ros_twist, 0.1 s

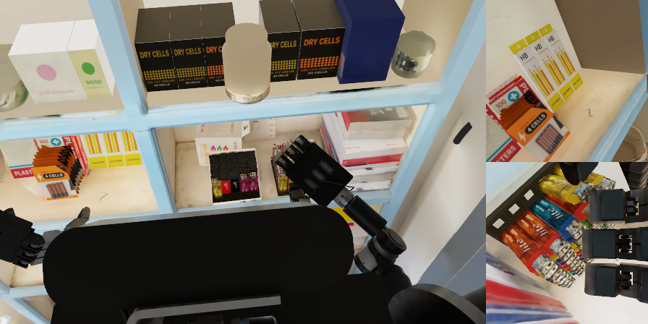R 515 -186 81, 55 -8 -83, -83 -7 -55, 14, tips -111 -71 126, -92 -89 116, -67 -107 120, -45 -125 115. L 422 439 151, 94 -3 -35, -3 -100 1, 114, tips -112 41 144, -161 174 130, -136 196 129, -109 216 122. Camera -121 -19 950, 63 -4 -78, -9 -100 -2

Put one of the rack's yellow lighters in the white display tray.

right_twist: {linear: {x: -0.005, y: 0.001, z: 0.000}, angular: {x: 0.00, y: 0.00, z: 0.00}}
right_gripper: {position: 0.014}
right_thumb: {thumb_x: 0.000, thumb_y: 0.000, thumb_z: 0.000}
right_index: {index_x: 0.000, index_y: 0.000, index_z: 0.000}
right_middle: {middle_x: 0.000, middle_y: 0.000, middle_z: 0.000}
right_ring: {ring_x: 0.000, ring_y: 0.000, ring_z: 0.000}
left_twist: {linear: {x: 0.000, y: 0.000, z: 0.000}, angular: {x: 0.00, y: 0.00, z: 0.00}}
left_gripper: {position: 0.114}
left_thumb: {thumb_x: 0.000, thumb_y: 0.000, thumb_z: 0.000}
left_index: {index_x: 0.000, index_y: 0.000, index_z: 0.000}
left_middle: {middle_x: 0.000, middle_y: 0.000, middle_z: 0.000}
left_ring: {ring_x: 0.000, ring_y: 0.000, ring_z: 0.000}
